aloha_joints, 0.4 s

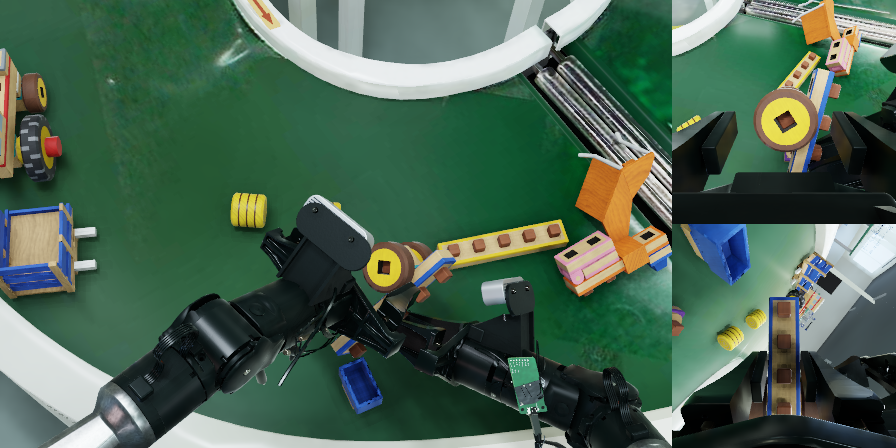R joints 24 102 -50 -67 -49 99, 327 27 132, 32 90 -29, -46 41 79, 31. L joints -35 85 -66 -4 25 -2, 357 48 200, 65 -47 -60, -54 -84 7, 70. Camera 10 22 1019, 42 9 -90, 20 -98 0
[-0.613, 1.487, -1.151, -0.064, 0.437, -0.030, 0.99, 0.424, 1.778, -0.873, -1.172, -0.859, 1.736, 0.44]

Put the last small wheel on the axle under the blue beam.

[-0.583, 1.366, -1.205, -0.110, 0.626, 0.038, 1.00, 0.410, 1.764, -0.879, -1.150, -0.832, 1.735, 0.00]
